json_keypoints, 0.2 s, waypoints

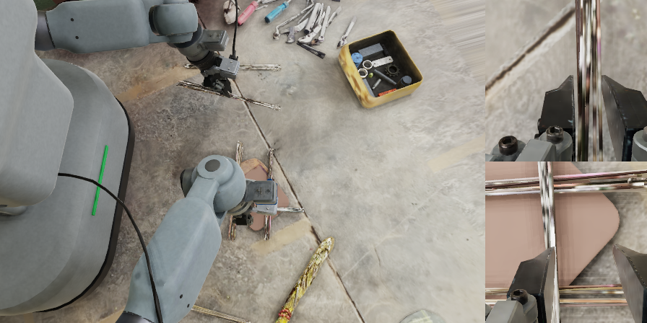R 379 -29 89, 21 0 -98, 0 -100 0, 34. L 294 315 68, 36 -8 -93, -20 -98 0, 16. Camera 366 -182 979, -2 31 -95, 100 7 0
{"right": {"points": [353.2, -29.2, 206.3, 378.7, -1.9, 89.2, 378.7, -56.0, 89.0]}, "left": {"points": [250.3, 324.0, 179.8, 290.4, 297.1, 68.5, 297.7, 332.2, 68.4]}}

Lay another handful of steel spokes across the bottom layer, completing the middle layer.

{"right": {"points": [340.9, -53.2, 209.2, 367.0, -18.3, 92.0, 365.8, -88.8, 91.9]}, "left": {"points": [250.9, 306.5, 187.3, 299.6, 281.6, 80.0, 303.2, 301.3, 79.0]}}
